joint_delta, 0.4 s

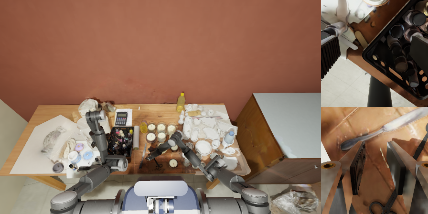R joints -58 95 50 -91 36 93 -4, 396 88 76, 6 50 -86, 84 -50 -23, 25. L joints -130 -106 88 -103 23 146 -31, 450 410 172, -7 0 -100, 65 -76 -5, 74. Camera -68 1 1277, 62 -1 -79, -2 -100 0

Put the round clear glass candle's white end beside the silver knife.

R680461612766715622213501 L498501500503500498499500
